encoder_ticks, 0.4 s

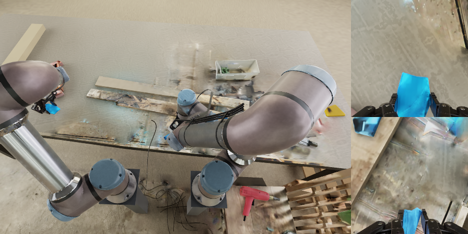R joints -44 -87 -150 -34 90 -60, 299 -89 44, 0 0 -100, -96 -29 0, 31. L joints 127 -58 100 -131 -90 -35, 414 680 48, 0 0 -100, -96 30 0, 54. Camera -189 -41 976, 53 0 -85, 3 -100 2
1550,1059,344,1663,3069,1363,31,3494,1386,3184,556,1020,1647,54

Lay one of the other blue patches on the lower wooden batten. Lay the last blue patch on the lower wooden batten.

1416,919,522,1628,3069,1470,0,3494,1386,3184,556,1020,1647,14
